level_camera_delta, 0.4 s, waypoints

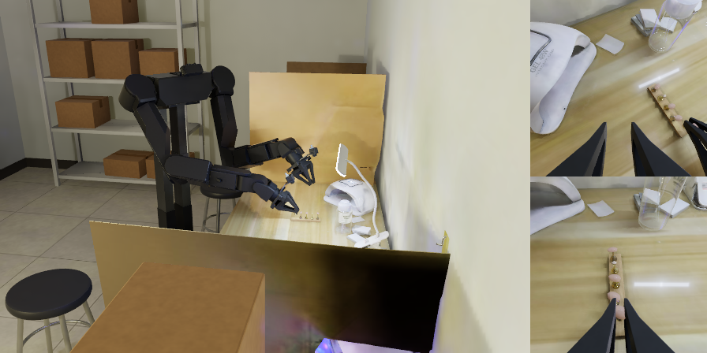R 117 751 1693, 82 55 -14, -17 0 -99, 7. L 179 675 1792, 54 75 -39, -58 0 -82, 23. Camera 797, 0 34 94, 100 0 0

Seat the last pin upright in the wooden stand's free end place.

R501506501500500500493 L500500500500500500501
